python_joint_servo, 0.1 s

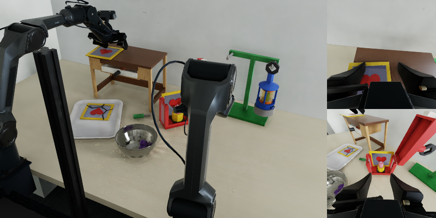R joints 10 101 -49 -77 -35 51, 407 -130 135, 58 62 -53, 73 -69 -1, 49. L joints -2 118 -109 -3 44 -6, 567 266 221, 66 -5 -75, 4 -99 11, 86. Camera -442 -448 706, 75 37 -54, 44 -90 0
right.servo_j([0.174, 1.755, -0.858, -1.345, -0.617, 0.899])
right.gripper.move(0.049)
left.servo_j([-0.042, 2.055, -1.894, -0.055, 0.766, -0.100])
left.gripper.move(0.086)

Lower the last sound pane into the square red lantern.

right.gripper.move(0.050)
left.servo_j([-0.009, 2.014, -1.860, -0.018, 0.670, -0.128])
left.gripper.move(0.088)
